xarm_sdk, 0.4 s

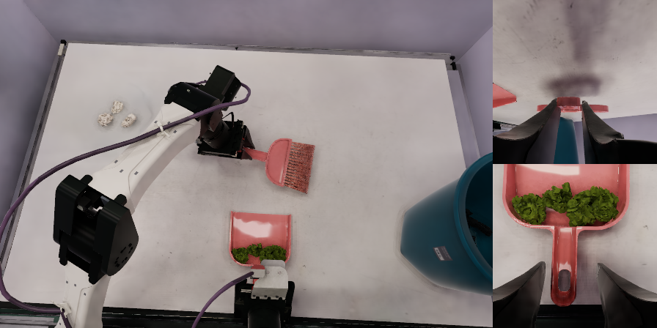R 126 -34 45, 73 0 -68, 0 -100 0, 54. L 425 10 68, 4 -28 -96, 98 -16 9, 21. Camera 147 2 763, 34 1 -94, 4 -100 1
right.set_servo_cartesian([125.8, -34.5, 45.3, -180.0, -47.0, -0.2])
right.set_gripper_position(544)
left.set_servo_cartesian([424.5, 10.2, 67.8, 174.9, 15.7, 79.5])
left.set_gripper_position(212)

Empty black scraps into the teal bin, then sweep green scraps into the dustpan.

right.set_servo_cartesian([125.8, -34.6, 45.3, -180.0, -47.0, -0.1])
right.set_gripper_position(552)
left.set_servo_cartesian([414.0, 12.1, 29.0, 180.5, 16.5, 82.0])
left.set_gripper_position(0)
